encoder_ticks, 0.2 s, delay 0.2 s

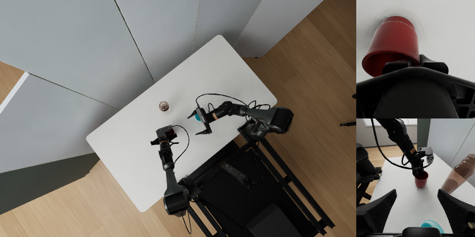R joints 26 95 -38 -80 -46 45, 266 -19 182, 22 86 -46, 97 -26 -1, 100. L joints -20 99 -47 -2 13 2, 350 153 76, 44 -18 -88, 38 93 0, 12. Camera 294 74 1164, 6 -5 -100, -65 -76 0
2340,3128,1611,1134,1527,2557,100,1824,3179,1517,2027,2190,2067,12

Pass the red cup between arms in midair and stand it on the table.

2340,3128,1611,1134,1527,2557,100,1815,3141,1474,2006,2280,2114,0
